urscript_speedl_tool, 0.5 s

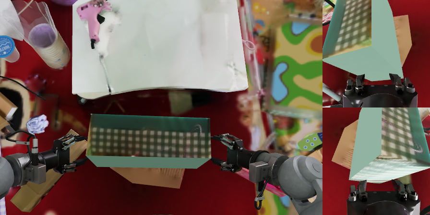R 178 934 114, -54 78 32, -3 -39 92, 61. L -192 933 111, 55 77 32, -2 39 -92, 60. Camera 1055, 3 97 25, 100 -3 0

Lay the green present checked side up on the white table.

speedl(in_tool([0.002, 0.007, 0.004, 0.85, -0.02, 0.51]), a=5) # right
rq_move(97) # right
speedl(in_tool([0.004, -0.006, 0.006, -0.86, -0.02, -0.52]), a=5) # left
rq_move(97) # left
